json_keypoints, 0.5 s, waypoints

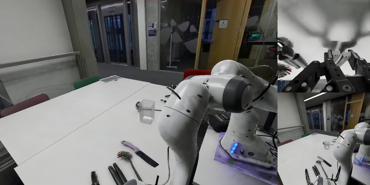R 395 609 22, 69 -25 -68, 34 94 0, 33. Camera 90 750 657, 54 -73 -41, -81 -58 -5
{"arm": {"points": [312.3, 639.2, 103.9, 385.9, 584.0, 22.4, 404.2, 634.1, 22.4]}}

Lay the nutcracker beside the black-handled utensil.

{"arm": {"points": [312.5, 639.8, 103.5, 382.5, 575.5, 21.7, 407.6, 643.9, 21.8]}}
